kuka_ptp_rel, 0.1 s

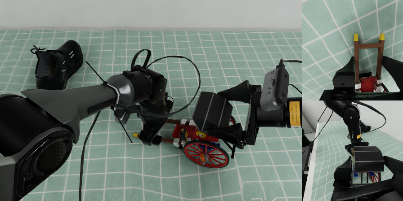R joints 2 86 -46 -97 -56 62, 318 -100 161, 33 82 -47, 92 -38 -1, 98. L joints -37 121 -88 -2 48 -106, 365 24 21, 13 -15 -98, 93 -33 18, 73. Camera 12 52 577, 63 -1 -77, -1 -100 1

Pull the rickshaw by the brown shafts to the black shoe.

R: PTP_REL {A1 0.63, A2 0.42, A3 -0.48, A4 -0.20, A5 0.48, A6 0.74}
R: GRIP(99.5)
L: GRIP(69.9)
